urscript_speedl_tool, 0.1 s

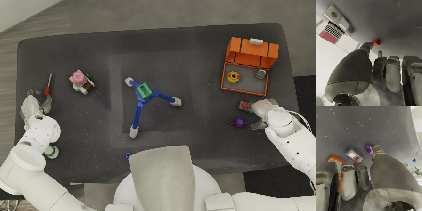R 381 1476 317, -1 99 -13, -3 -13 -99, 51, tips -53 -67 198, -50 -127 197, -23 -77 97, -4 -81 91, 15 -88 82. L -480 1503 422, 16 80 58, -95 -3 31, 31, tips -45 77 197, -43 117 197, -21 75 100, -1 76 94, 18 83 84. Camera 1538, 0 97 24, 100 0 0

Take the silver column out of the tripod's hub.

speedl(in_tool([0.057, -0.009, -0.007, 0.04, -0.16, -0.13]), a=5) # right
rq_move(113) # right
set_thumb([0.000, 0.000, 0.000]) # right
set_index([0.000, 0.000, 0.000]) # right
set_middle([0.000, 0.000, 0.000]) # right
set_ring([0.000, 0.000, 0.000]) # right
set_little([0.000, 0.000, 0.000]) # right
speedl(in_tool([-0.002, -0.003, -0.034, 0.00, 0.00, 0.00]), a=5) # left
rq_move(167) # left
set_thumb([0.000, 0.000, 0.000]) # left
set_index([0.000, 0.000, 0.000]) # left
set_middle([0.000, 0.000, 0.000]) # left
set_ring([0.000, 0.000, 0.000]) # left
set_little([0.000, 0.000, 0.000]) # left
